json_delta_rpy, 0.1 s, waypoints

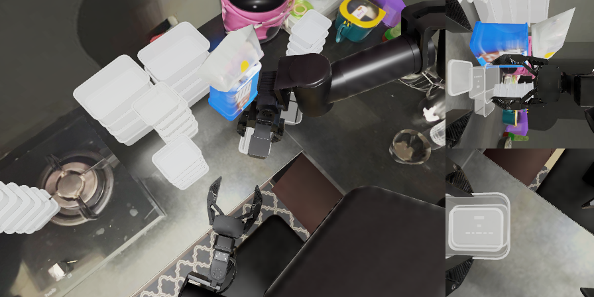R 347 -232 90, 0 0 -100, 81 58 0, 77. L 286 -104 102, 57 -82 0, -82 -57 0, 97. Camera 181 51 891, 24 -21 -95, -66 -75 0

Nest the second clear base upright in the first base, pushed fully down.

{"right": {"position": {"x": 8.4, "y": -44.9, "z": -2.0}, "rotation": {"roll": -0.2, "pitch": -0.4, "yaw": -0.4}, "grip": 0.65}, "left": {"position": {"x": -5.4, "y": 9.3, "z": 21.6}, "rotation": {"roll": 0.1, "pitch": 0.4, "yaw": 0.6}, "grip": 0.95}}
